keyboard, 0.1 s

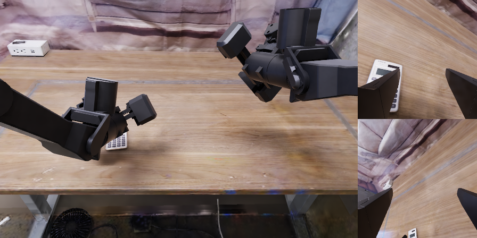R 131 265 525, -39 33 86, 67 74 2, 86. L -127 415 489, 12 51 85, 87 -46 16, 60. Camera 495, 2 65 76, 100 -3 0

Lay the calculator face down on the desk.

L> a7 f8 s5 k2 j6 z13
